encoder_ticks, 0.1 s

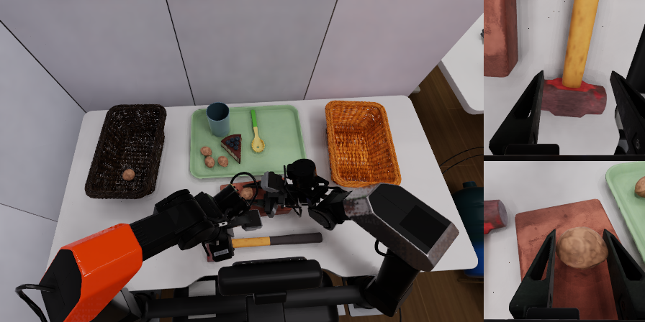R joints 37 112 -38 -47 41 -21, 269 2 75, 18 94 -29, 98 -19 0, 37. L joints -55 103 -77 50 -7 22, 152 62 84, -2 -28 -96, -99 -14 6, 54. Camera 50 29 766, 42 -3 -91, -7 -100 0
2467,3325,1616,1518,2509,1811,37,1418,3219,1174,2613,1963,2297,54

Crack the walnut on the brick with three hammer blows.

2460,3336,1622,1505,2515,1804,0,1408,3222,1195,2598,1974,2324,54
